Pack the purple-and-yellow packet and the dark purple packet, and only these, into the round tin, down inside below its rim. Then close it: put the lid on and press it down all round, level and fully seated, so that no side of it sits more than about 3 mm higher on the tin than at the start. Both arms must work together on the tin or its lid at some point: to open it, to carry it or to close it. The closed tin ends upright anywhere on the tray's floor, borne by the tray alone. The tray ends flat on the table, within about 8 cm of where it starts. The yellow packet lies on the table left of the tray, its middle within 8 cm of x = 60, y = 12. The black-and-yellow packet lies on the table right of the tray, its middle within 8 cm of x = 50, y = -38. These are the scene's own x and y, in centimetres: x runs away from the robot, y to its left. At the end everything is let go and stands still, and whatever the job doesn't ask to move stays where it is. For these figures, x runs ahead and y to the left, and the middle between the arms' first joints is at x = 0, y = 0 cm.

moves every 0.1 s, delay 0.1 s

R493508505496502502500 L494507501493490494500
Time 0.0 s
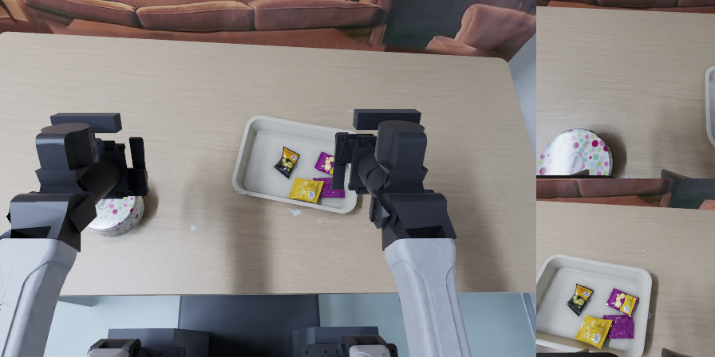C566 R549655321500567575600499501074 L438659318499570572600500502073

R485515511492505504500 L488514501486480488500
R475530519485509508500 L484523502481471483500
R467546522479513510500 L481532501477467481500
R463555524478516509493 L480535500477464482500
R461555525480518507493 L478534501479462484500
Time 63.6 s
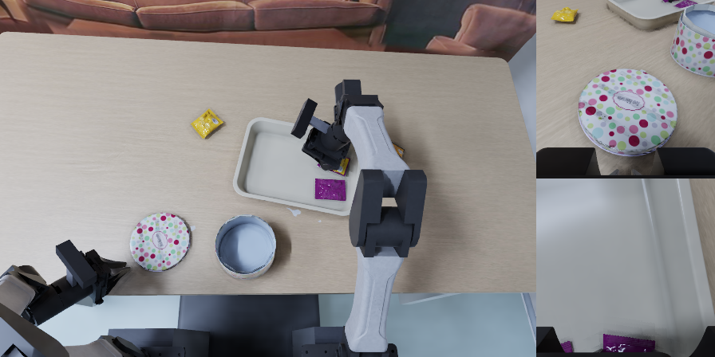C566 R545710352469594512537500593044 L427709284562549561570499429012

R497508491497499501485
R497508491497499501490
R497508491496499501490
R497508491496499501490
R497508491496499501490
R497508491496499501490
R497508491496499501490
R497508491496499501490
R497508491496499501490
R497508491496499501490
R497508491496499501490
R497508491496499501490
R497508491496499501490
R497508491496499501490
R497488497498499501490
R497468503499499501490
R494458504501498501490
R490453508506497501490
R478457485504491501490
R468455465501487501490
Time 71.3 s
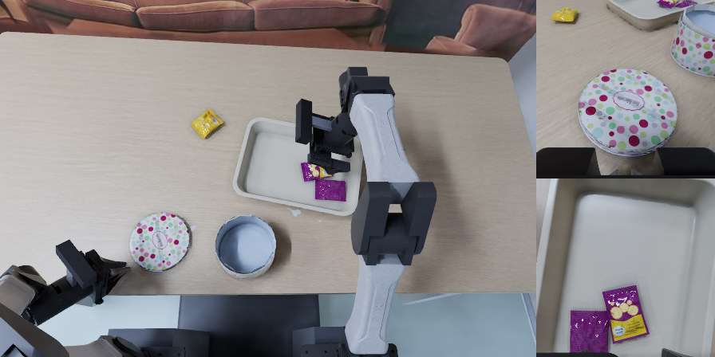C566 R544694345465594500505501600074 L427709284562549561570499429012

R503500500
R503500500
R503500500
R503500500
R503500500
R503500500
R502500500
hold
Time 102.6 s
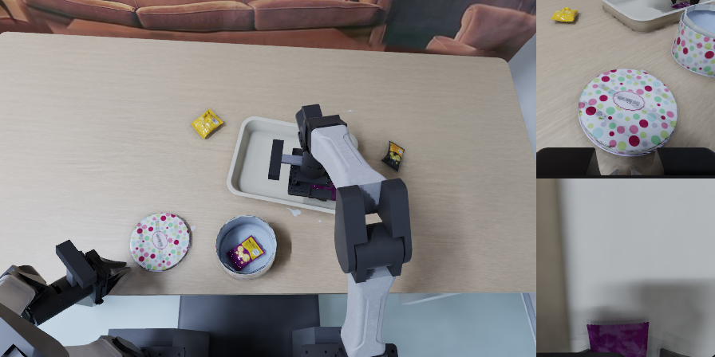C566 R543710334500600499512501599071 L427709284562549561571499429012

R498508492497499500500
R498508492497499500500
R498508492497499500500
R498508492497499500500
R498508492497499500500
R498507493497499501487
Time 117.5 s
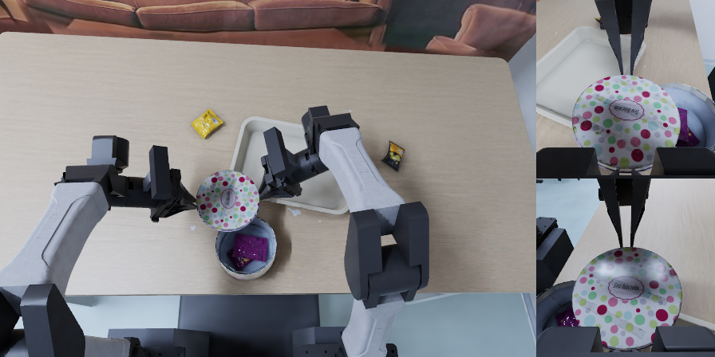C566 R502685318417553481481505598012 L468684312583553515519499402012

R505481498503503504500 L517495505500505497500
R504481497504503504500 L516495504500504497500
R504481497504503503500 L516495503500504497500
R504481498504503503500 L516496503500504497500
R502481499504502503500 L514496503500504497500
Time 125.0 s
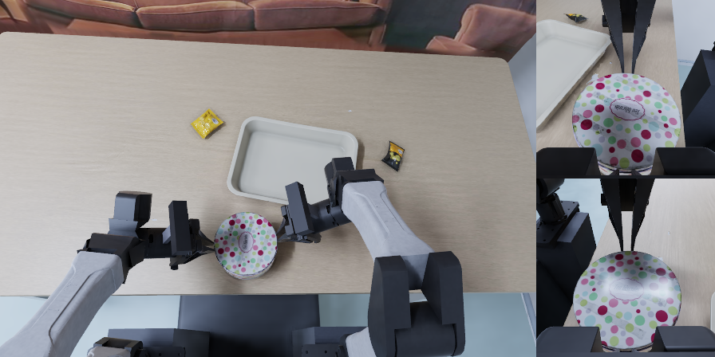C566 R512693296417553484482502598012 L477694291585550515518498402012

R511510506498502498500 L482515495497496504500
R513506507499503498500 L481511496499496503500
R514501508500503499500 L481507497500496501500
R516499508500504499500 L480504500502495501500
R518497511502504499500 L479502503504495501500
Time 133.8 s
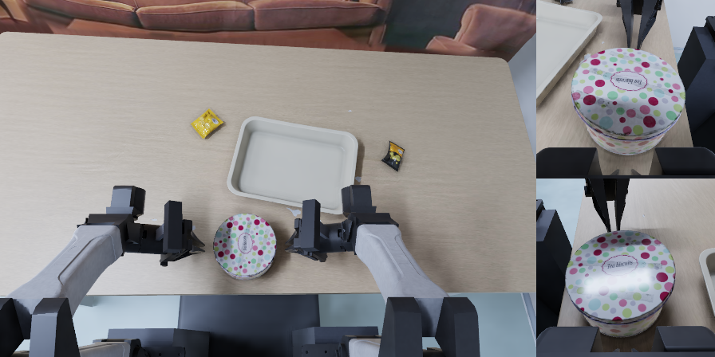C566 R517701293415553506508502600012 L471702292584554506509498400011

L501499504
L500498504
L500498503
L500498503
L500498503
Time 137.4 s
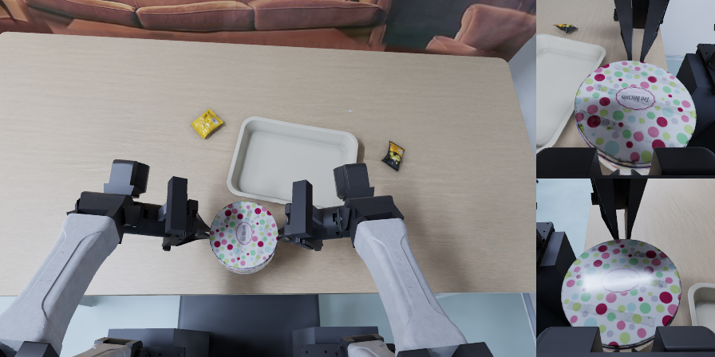C566 R512682294416554504506501600012 L476683296585553505507498400011

R493488500501498505500 L506490495501502496500
R493488500501498505500 L506490495501502496500
R493488500502498505500 L506490495502502496500
R493488501502498505500 L506490496502502496500
R493489501502498504500 L506491497502502496500
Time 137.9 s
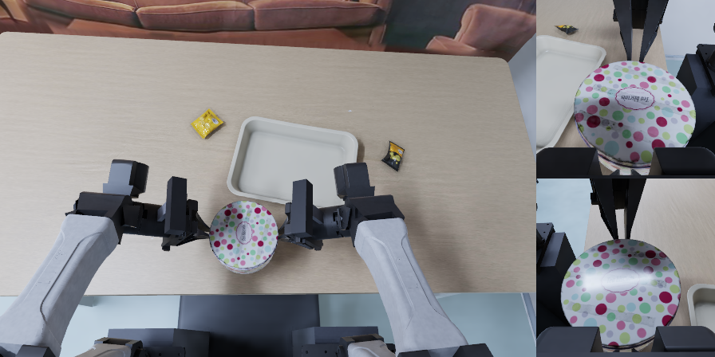C566 R512681294416554504505501600012 L476682296585553505507499400011

R493491500501498504500 L506494497500502496500
R493492499501498504500 L506495497500502497500
R493493499501498504500 L506495497500502497500
R493493499501498504500 L506495497500502496500
R493493499501498504500 L506495497500502496500
R493493499501498504500 L506495497500502497500
R493493499501498504500 L506495498500502497500
R494493499501498504500 L506495497500502496500
R494493499501498504500 L506495498500502496500
R493493499501498504500 L506495498500502496500
R493493499501498504500 L506495498500502496500
R498495510500498504500 L513497510499503496500
R503496520500498505500 L519499523498504496500
R508498532500499505500 L525500534497505496500
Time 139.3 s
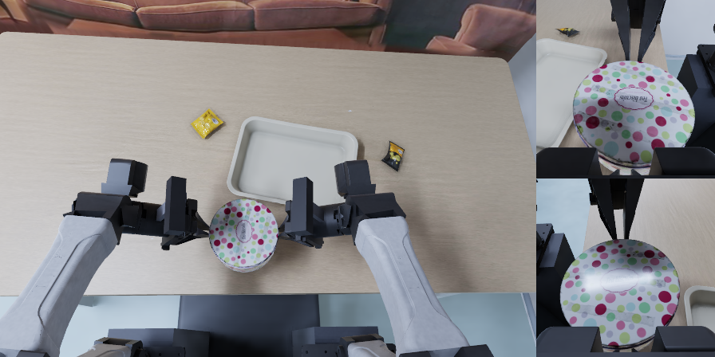C566 R512680296416554504506500600012 L477681297585553505506501400011

R509500535500499506500 L527502536497505496500
R505499528501499506500 L524501528497504496500
R505498530501499506500 L524500528497504496500
R507498532499500506500 L526501530496505497500
R503500525499500506500 L523502523496504497500
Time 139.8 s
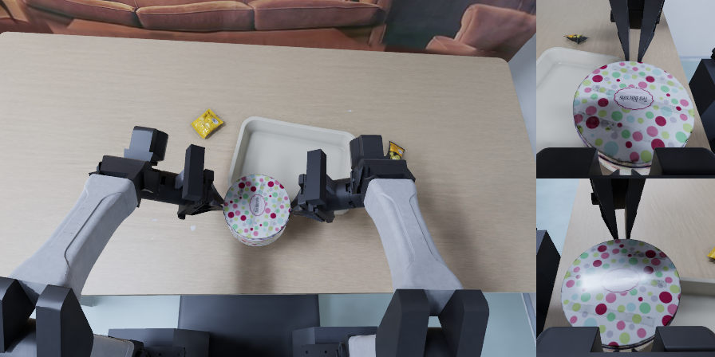C566 R519680309416555507508501600012 L483680312585552502502501400011

R503501524499500506500 L523504521496504497500
R504501526499500506500 L524505522495505497500
R506501532499501506500 L527505528496505497500
R506502531499501506500 L528506527496506497500
R506502529498501506500 L528506524495506497500
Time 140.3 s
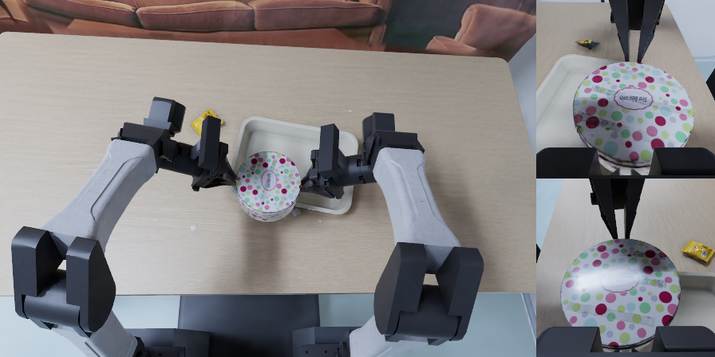C566 R525680322416554510512500599012 L489680326585552499499501400011

R505502528498501506500 L528507523496506497500
R504503527499500505500 L527508522496505497500
R503504525499500505500 L526509519496505497500
R502504523499500505500 L526509517496506497500
R502504522498500505500 L526510515496506497500
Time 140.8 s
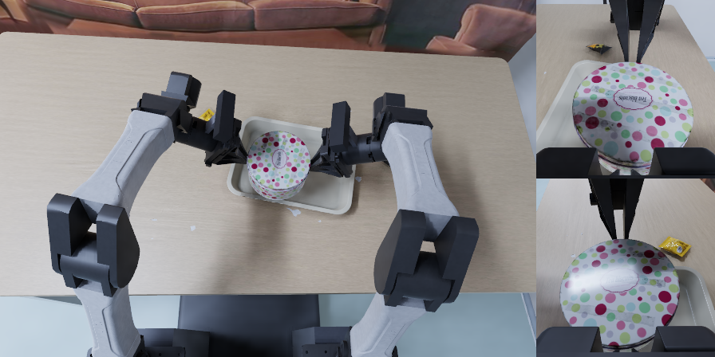C566 R530679334416554513515500599012 L495680338585552497496500400011

R502505521498500505500 L526510514496506497500
R501506520498500505500 L526511513496506497500
R500507518498500505500 L526512511497506497500
R500508516498500505500 L525513510497506497500
R499514516499500505500 L525519509497506497500
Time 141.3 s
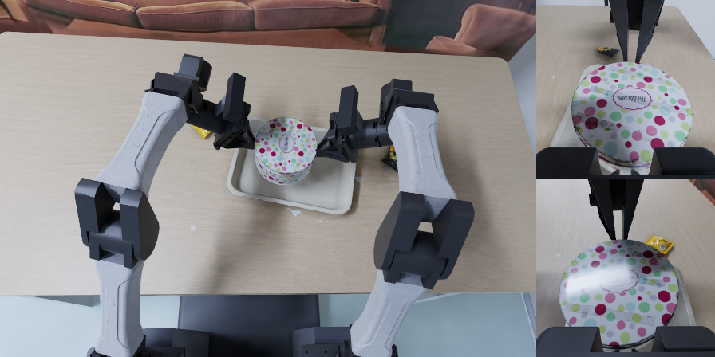C566 R534679343416553515517499599012 L499680347585552494494499400011

R499520518499500504500 L526525511498506497500
R497534511498499504500 L524536507499505497500
R494545506497499504500 L522545502499505497500
R492540499496498504500 L519539494497504498500
R491540491492498505500 L517541485493504499500
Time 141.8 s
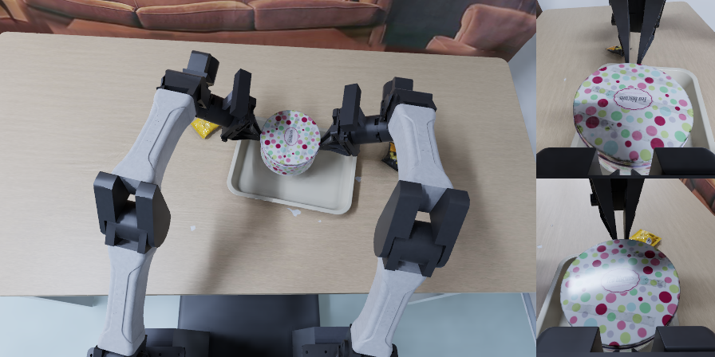C566 R537685350417552518518495598012 L502686355586551496493505400011

R490539490493498505500 L517541483492504499500
R492536490494499504500 L515538483492504499500
R493533489493499504500 L513535483492504500500
R494530489493499503500 L511534484492503500500
R495530490493499503500 L510537485492503501500
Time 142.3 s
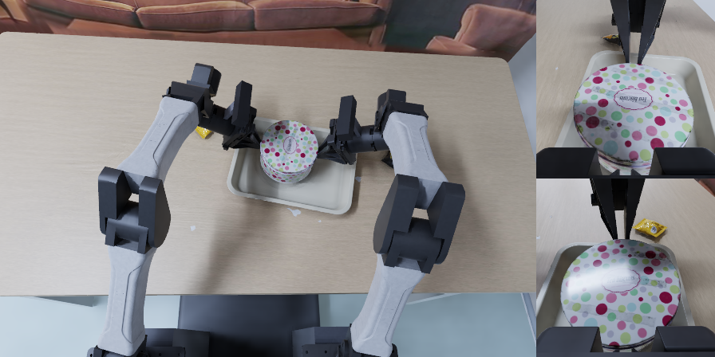C566 R537694349416552517518498598012 L501694354586552495493503400011

R495527490493499503500 L510534485492503501500
R495524491494499502500 L511530486493503500500
R499521492495500502500 L507528488494502501500
R503521492495500501500 L503528490494502501500
R506520492494501501500 L500526491494501502500
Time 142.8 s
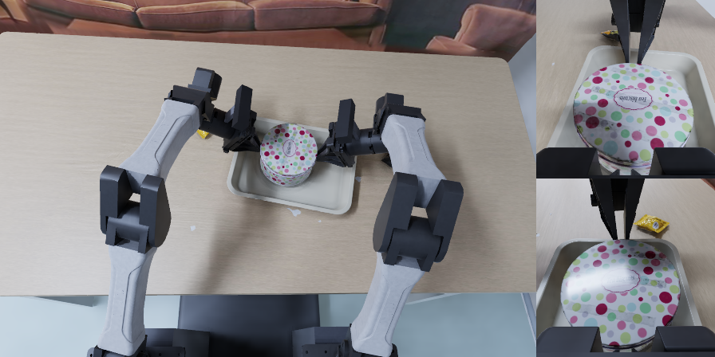C566 R537696348416552516518499598012 L501696354585552495493502400011

R509521493494501500500 L497526493494501502500
R510521493494501500500 L495527494494501502500
R512521494495502499500 L493527496495500503500
R515520496496502498500 L490526500496499504500
R516520495495502497500 L487525502497499504500
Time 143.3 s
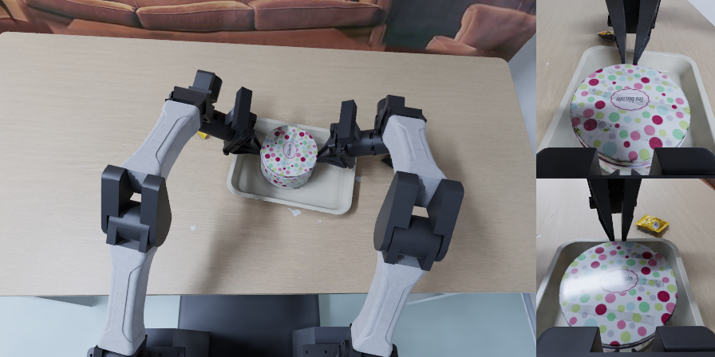C566 R537697348415551516519500598012 L502697352586550492491500400011

R516520495495502497500 L487525503497499504500
R514520496496502497500 L488524504498498504500
R513520496495501497500 L488523505498498504500
R513521495495501497500 L487522504498498505500
R513520496496501496500 L488522504498498505500
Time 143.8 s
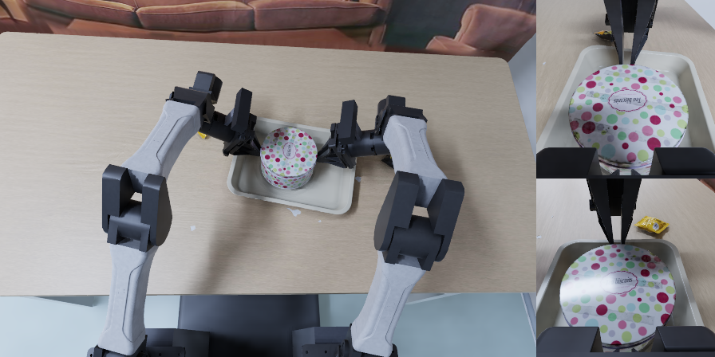C566 R537697348415550516518500598012 L502698352586550491490499400011

R513519497496502496500 L488522505498498505500
R513517496496502496500 L489521503498498505500
R511515496496502496500 L490517502498498505500
R509512496497501496500 L490511502499498504500
R506509496498500497500 L492507502500498504500
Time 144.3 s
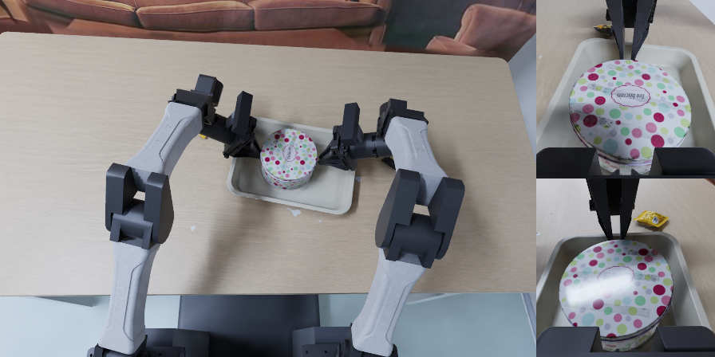C566 R539700347415551516520502598012 L501702352586551490490497401011

R503507497 L494506501
R502505498 L497505500
R501503498 L499503498
R500502498 L500503498
L500502498
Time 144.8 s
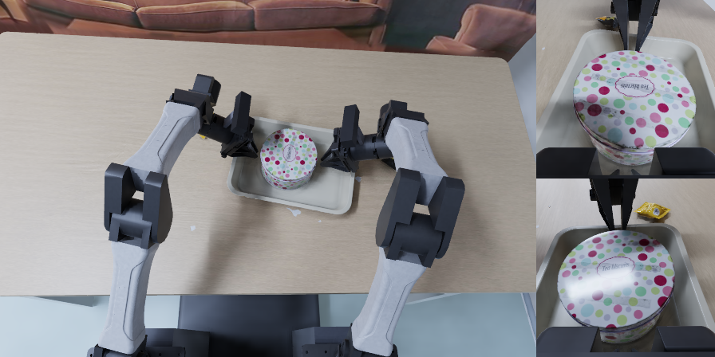C566 R540702347417553515519503598012 L499703353584554492492497400011

hold
hold
hold
hold
R502488500 L498488500
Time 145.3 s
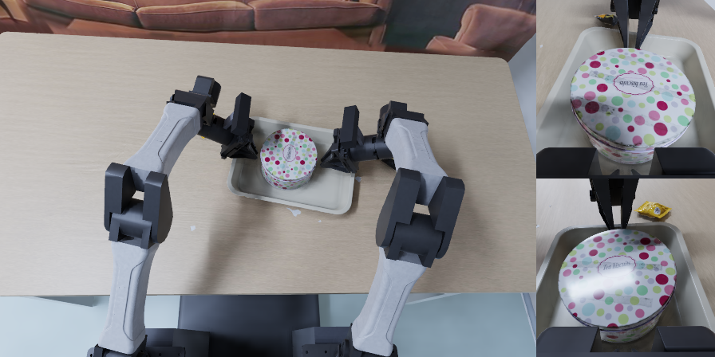C566 R540702347417553515519503598012 L499704352584554491492497400011

R504477500 L495476501
R508461504 L492460503
R512449511506500499500 L491446512505500498500
R512448513508500498500 L491449514507501497500
R511453512508500498500 L493458512508501497500
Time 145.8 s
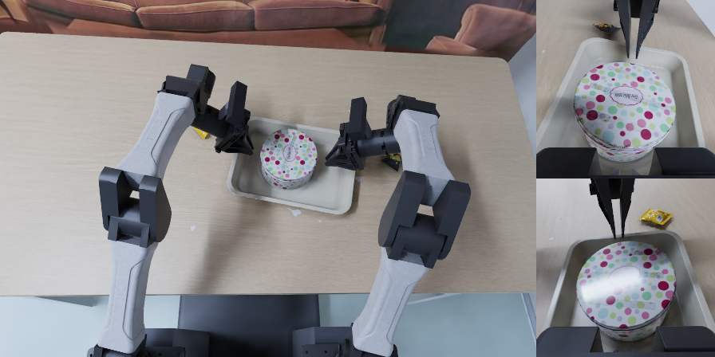C566 R542692344416553512520509598012 L496692351583554489493492401011

R506468509507499498500 L497478508506501497500
R504481508506499498500 L500490504504502497500
R501490506504499499500 L502496502502502498500
R501492505503500499500 L502495502502501498500
R501493506503500499500 L502494502503501498500
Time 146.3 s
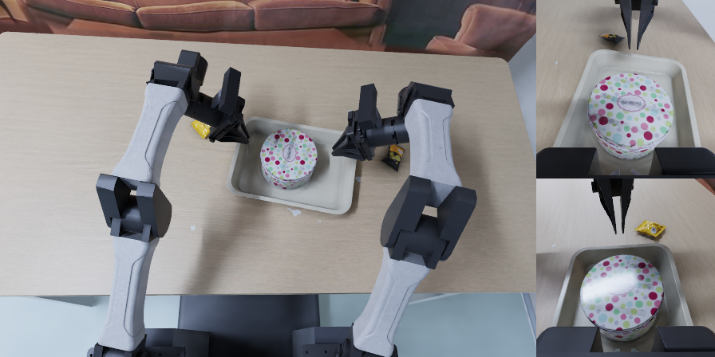C566 R544684346416553514520506598012 L494686353584554491492496400011

R501494505503500499500 L502493501502501498500
R501494504503500499500 L502493501502501498500
R500496502 L502494501
R500497502 L502497501
R500497501 L501499500
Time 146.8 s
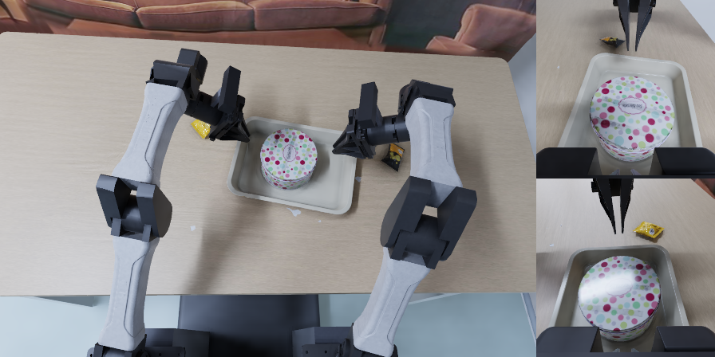C566 R544683347417553514520504598012 L495684354584553492492498400011

R500497501
hold
hold
hold
hold
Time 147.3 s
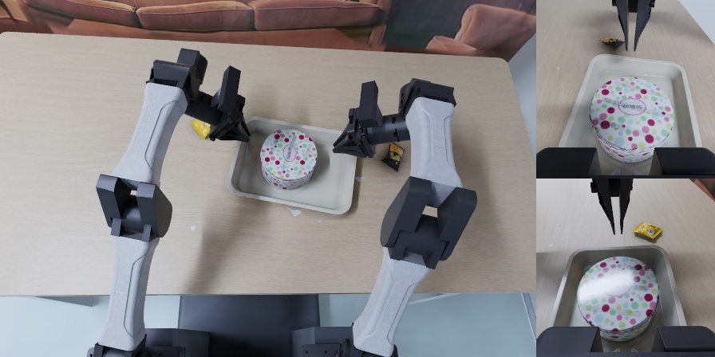C566 R545683347417553515520504598012 L495684354584553492491498400011

hold
hold
hold
hold
hold
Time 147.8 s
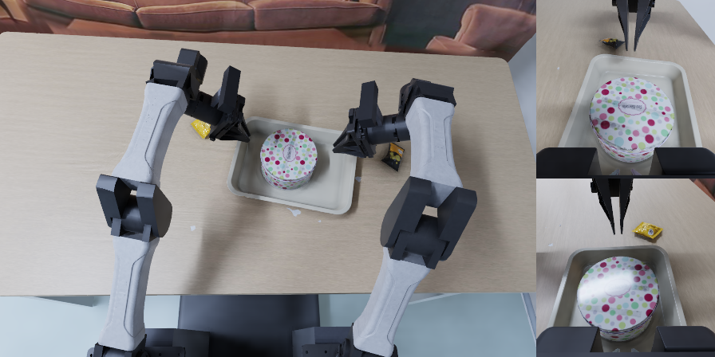C566 R545683347417553515520504598012 L495684354584553492491498400011

hold
hold
hold
hold
hold
